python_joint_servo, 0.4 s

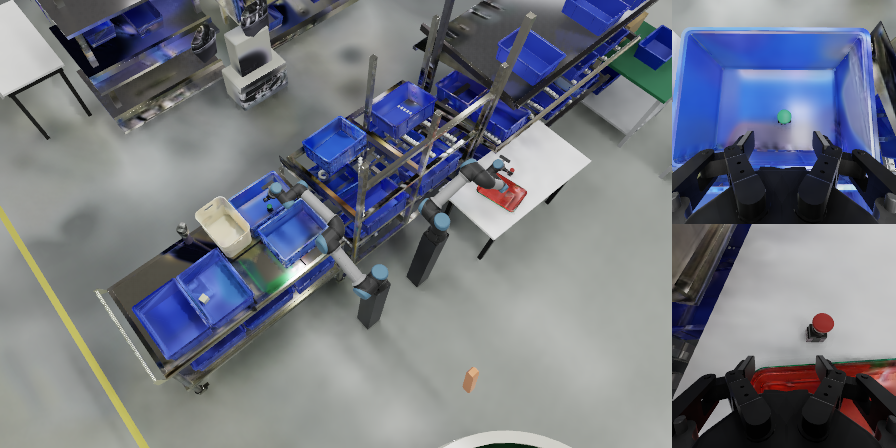R joints -275 -33 81 -173 -84 -11, 89 -1154 514, 6 -58 -81, -99 -14 3, 72. L joints -174 -31 23 -104 -92 6, 918 525 796, 37 0 -93, 0 -100 -1, 68. Camera -705 1328 3835, 34 -30 -89, -65 -76 1
right.servo_j([-4.797, -0.576, 1.405, -3.014, -1.459, -0.197])
right.gripper.move(0.072)
left.servo_j([-3.033, -0.540, 0.405, -1.815, -1.609, 0.104])
left.gripper.move(0.068)

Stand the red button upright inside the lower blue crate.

right.servo_j([-4.890, -0.363, 1.262, -3.228, -1.372, -0.204])
